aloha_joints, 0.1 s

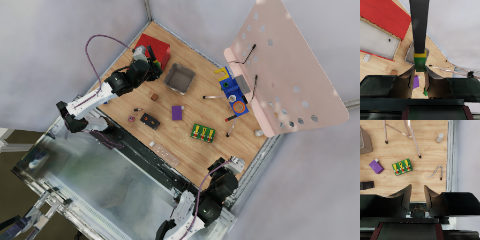R joints -4 53 76 -65 -4 -3, 224 -313 283, 74 1 -68, 0 -100 -1, 36. L joints -19 84 82 -34 -21 -55, 414 204 267, 82 10 -56, 45 -72 53, 25. Camera 170 -107 1087, 13 8 -99, 60 -80 1
[-0.327, 1.470, 1.435, -0.598, -0.369, -0.953, 0.27, -0.077, 0.933, 1.321, -1.127, -0.072, -0.053, 0.40]

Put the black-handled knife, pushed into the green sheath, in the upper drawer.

[-0.250, 1.579, 1.584, -0.857, -0.363, -1.152, 0.00, -0.068, 0.926, 1.330, -1.139, -0.063, -0.048, 0.39]
